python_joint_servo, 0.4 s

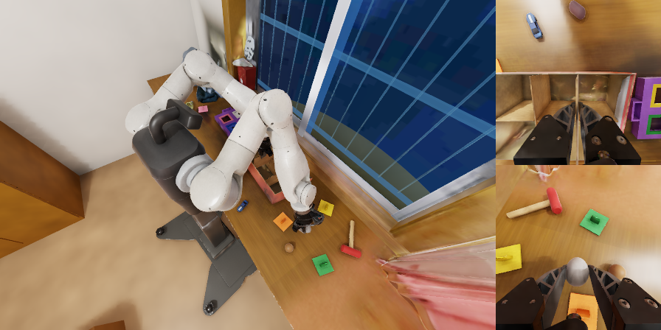R joints 31 -99 -128 -126 -106 12 8, 242 -449 88, 3 -41 -91, -100 -5 0, 35. L joints -29 -91 38 -88 -13 -30 -52, 366 -72 154, 0 0 -100, 27 96 0, 3. Camera -110 -435 913, 41 40 -82, 70 -71 0
right.servo_j([0.538, -1.736, -2.240, -2.193, -1.844, 0.210, 0.136])
right.gripper.move(0.035)
left.servo_j([-0.501, -1.591, 0.654, -1.542, -0.231, -0.531, -0.907])
left.gripper.move(0.003)

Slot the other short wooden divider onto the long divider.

right.gripper.move(0.000)
left.servo_j([-0.445, -1.610, 0.681, -1.527, -0.181, -0.501, -0.869])
left.gripper.move(0.000)
